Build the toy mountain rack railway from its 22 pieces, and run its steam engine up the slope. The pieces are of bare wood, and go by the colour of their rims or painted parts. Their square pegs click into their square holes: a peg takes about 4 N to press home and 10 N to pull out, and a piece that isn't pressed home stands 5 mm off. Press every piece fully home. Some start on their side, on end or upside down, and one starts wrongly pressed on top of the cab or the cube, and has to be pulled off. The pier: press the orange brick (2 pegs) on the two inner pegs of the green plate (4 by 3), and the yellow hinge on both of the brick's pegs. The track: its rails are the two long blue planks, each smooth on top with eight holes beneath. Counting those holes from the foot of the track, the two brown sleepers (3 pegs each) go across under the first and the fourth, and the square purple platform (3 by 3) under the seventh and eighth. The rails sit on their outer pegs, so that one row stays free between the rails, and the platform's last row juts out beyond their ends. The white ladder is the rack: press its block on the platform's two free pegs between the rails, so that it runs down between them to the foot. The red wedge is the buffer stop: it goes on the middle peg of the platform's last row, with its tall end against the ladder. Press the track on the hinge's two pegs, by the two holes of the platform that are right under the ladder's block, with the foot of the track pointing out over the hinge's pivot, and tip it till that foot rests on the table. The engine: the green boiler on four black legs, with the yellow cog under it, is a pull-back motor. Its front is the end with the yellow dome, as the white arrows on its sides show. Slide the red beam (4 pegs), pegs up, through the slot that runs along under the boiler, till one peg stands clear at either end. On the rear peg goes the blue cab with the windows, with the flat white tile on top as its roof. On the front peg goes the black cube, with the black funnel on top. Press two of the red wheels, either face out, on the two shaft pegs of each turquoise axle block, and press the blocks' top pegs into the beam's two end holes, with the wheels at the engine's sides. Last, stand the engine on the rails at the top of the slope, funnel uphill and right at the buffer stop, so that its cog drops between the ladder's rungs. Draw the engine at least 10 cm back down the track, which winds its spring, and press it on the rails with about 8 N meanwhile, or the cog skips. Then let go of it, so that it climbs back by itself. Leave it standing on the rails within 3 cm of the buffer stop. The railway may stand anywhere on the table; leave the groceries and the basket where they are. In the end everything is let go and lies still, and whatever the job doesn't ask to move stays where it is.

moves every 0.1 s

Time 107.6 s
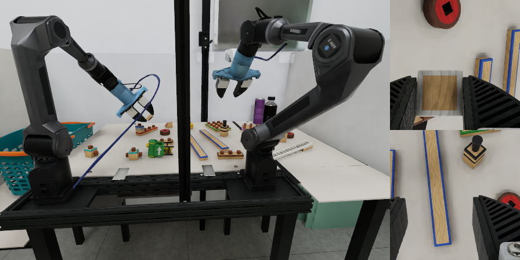C518 R534524434485576563598501521046 L449552459556574537571434524030

R513496498501506501500 L486503518512508512490
R505497498 L484504519513510514490
R502498498 L483504521515512516490
R500499498 L482504522515513517490
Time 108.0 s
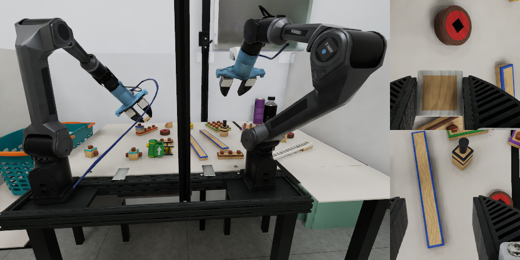C518 R536522433488575565598501517046 L446555463551577539582443508030

R499499498 L482504522515513517490
R499499498 L482504521515513517490
R499499498 L483503520514514517490
L484503520514514517490
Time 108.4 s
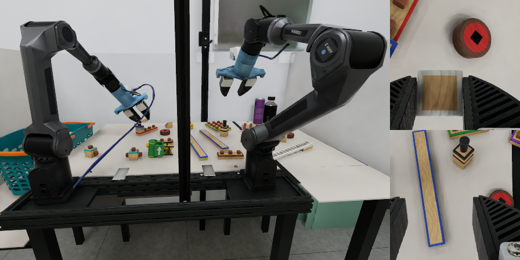C518 R536523433487575565598501517046 L442558467544580541589457487030

L485502519514514517490
L486501518514514516490
L487500517514515516490
L488500516513515517490
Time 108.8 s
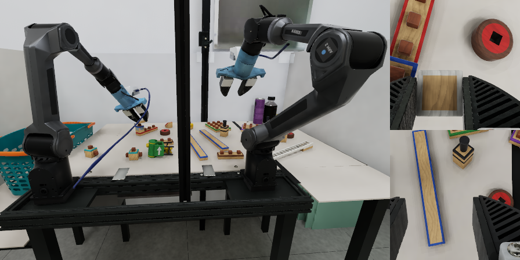C518 R536522433487575565598501517046 L439560471539581544591474467030

L489499515513515517490
L489499515513515517490
L491499513510511512490
L492500511508507508490
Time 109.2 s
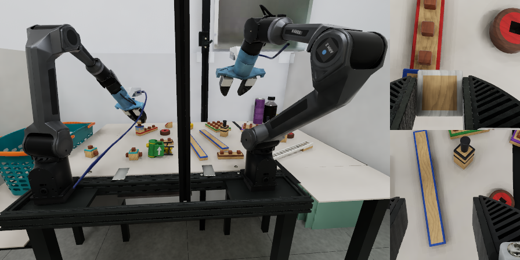C518 R536522433487575565598502518046 L436562473534582546587491452030

L493500510506504506490
L491500510505503505490
L491502509504502504490
L492501508504501503490
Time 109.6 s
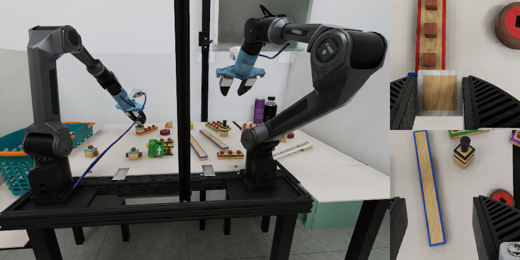C518 R536522433487575565598502517046 L435563474533582547585496447030

L493498508504500502490
L494498507
L495498505
L495498505
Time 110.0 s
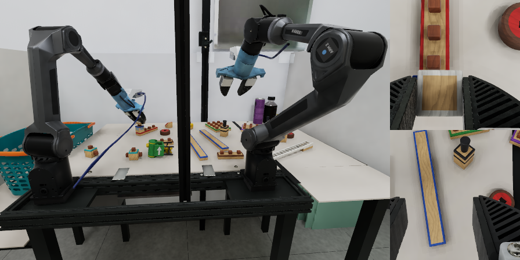C518 R536522433487575565598502517046 L434563475532582548585498447030

L495498505
L496498504
L498498502
hold
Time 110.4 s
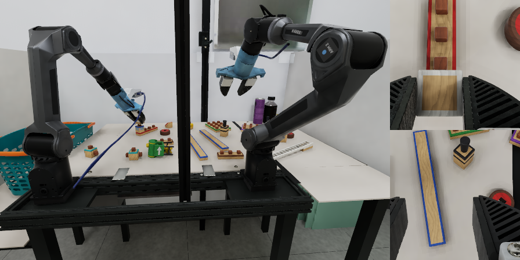C518 R536522433487575565598502517046 L433563476531581549585499448030

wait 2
L498499499
L496499499499499501490
L497500499
L499501499
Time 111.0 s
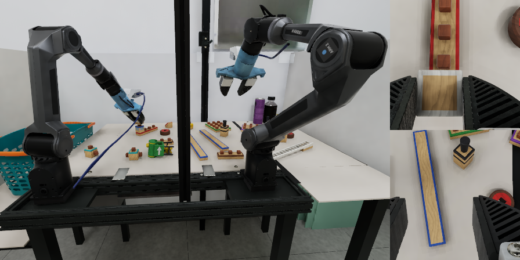C518 R536522433487575565598502517046 L432563476530582549586499448030

L500501500
L500502500
L500503500
L500504500
L500505500
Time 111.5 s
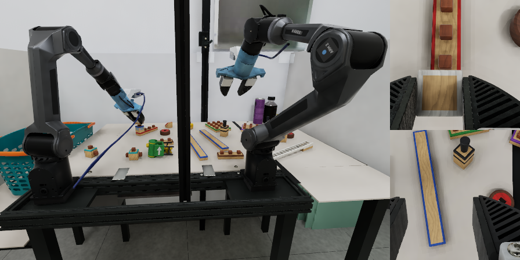C518 R536522433487575565598502517046 L432563476530582549586499449030

L500506500
L500505500
L500503500
hold
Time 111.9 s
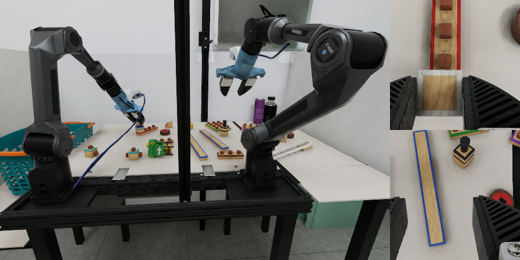C518 R536522433487575565598502517046 L432564477530582549586499448030

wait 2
L501508497499501501490
L501514496
L500519493497501500490
L498524490496501500490
L500522489495501502490
